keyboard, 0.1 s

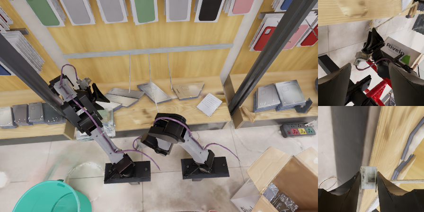R -23 1087 415, -20 70 69, -20 -72 67, 26. L -305 863 484, 66 69 29, 64 -72 26, 60. Camera 1282, -2 88 48, 100 2 0

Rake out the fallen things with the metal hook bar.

R> a7 r3 w3 i1 q3 l2 x26 L> x1
